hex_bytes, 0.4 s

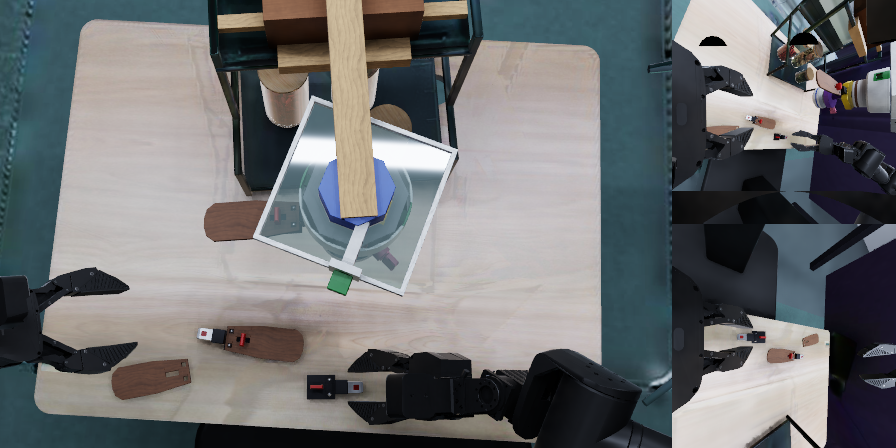R 33 1143 9, -64 77 0, -1 -1 100, 38. L -259 1024 91, 70 70 14, 19 1 -98, 64. Camera 1206, 0 98 20, 100 0 0

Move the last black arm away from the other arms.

8047F38017F87FE7FFAA856193E8BD82A7DA80C66F
